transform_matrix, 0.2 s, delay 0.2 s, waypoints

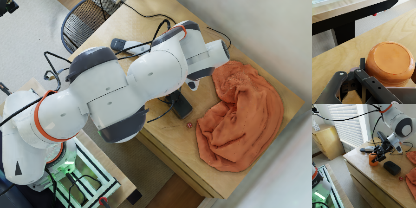R 391 -43 50, -68 43 -60, 51 86 4, 67. Camera 163 -351 1281, 17 17 -97, 72 -69 0
matrix: -0.529 0.510 -0.678 0.391 0.278 0.859 0.429 -0.043 0.802 0.038 -0.597 0.050; gripper: 0.067

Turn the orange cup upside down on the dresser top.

matrix: -0.500 0.502 -0.705 0.385 0.290 0.865 0.411 -0.046 0.816 0.001 -0.578 0.043; gripper: 0.026
